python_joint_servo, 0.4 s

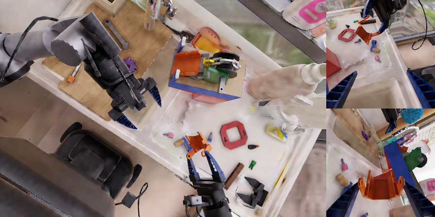R joints 29 -53 -15 -93 28 -68 -86, 282 -318 117, 61 79 -12, 42 -19 89, 86. L joints -46 34 -29 -111 90 75 132, 292 -84 165, -17 -81 -56, -98 22 -1, 100. Camera 249 -71 743, 15 -8 -98, 56 -81 15
right.servo_j([0.512, -0.919, -0.258, -1.619, 0.496, -1.179, -1.500])
right.gripper.move(0.086)
left.servo_j([-0.808, 0.599, -0.502, -1.935, 1.567, 1.309, 2.300])
left.gripper.move(0.100)

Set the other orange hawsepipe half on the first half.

right.servo_j([0.440, -0.925, -0.247, -1.619, 0.565, -1.237, -1.625])
right.gripper.move(0.045)
left.servo_j([-0.806, 0.601, -0.502, -1.936, 1.567, 1.307, 2.299])
